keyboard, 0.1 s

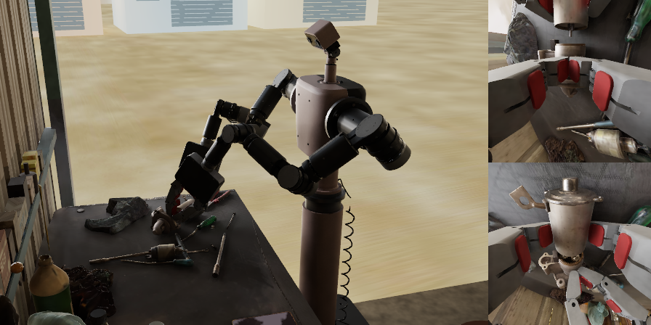R -225 831 1725, -32 91 -27, 85 15 -50, 44. L -251 800 1633, -50 82 28, 72 58 -39, 11. Base. Camera 856, 0 34 94, 100 0 0

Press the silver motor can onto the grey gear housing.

R> r1 w1 z13 L> x1 B 0 0 0.1
